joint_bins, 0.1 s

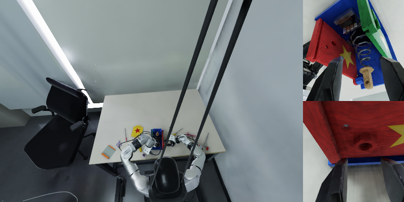R joints -66 -49 86 36 66 -16 54, 319 -65 38, 9 84 -53, 99 -13 -3, 32. L joints -103 51 -75 3 36 -66 -51, 299 45 139, 35 -20 -91, 62 78 7, 39. Camera -77 75 1094, 65 -4 -76, -9 -100 -2

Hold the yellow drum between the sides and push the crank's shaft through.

128 122 128 125 127 126 130 98 120 123 111 148 104 120 120 117
